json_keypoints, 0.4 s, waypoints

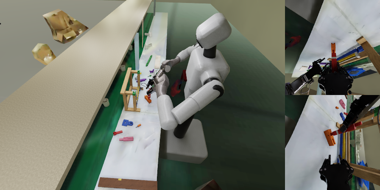R 381 -122 58, 53 58 -61, 68 13 72, 32. L 361 -11 109, 33 -38 -87, 76 65 0, 22. Camera 303 798 906, 10 -70 -71, -99 -15 0
{"right": {"points": [317.3, -192.2, 131.9, 363.4, -125.5, 39.6, 399.3, -118.9, 77.2]}, "left": {"points": [321.9, 34.7, 212.8, 376.9, 2.7, 108.9, 345.0, -24.4, 108.8]}}

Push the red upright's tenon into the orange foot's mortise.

{"right": {"points": [317.4, -192.1, 132.0, 363.4, -125.6, 39.6, 399.6, -119.0, 77.4]}, "left": {"points": [321.6, 34.7, 199.4, 367.9, -4.3, 95.4, 352.7, -17.2, 95.3]}}
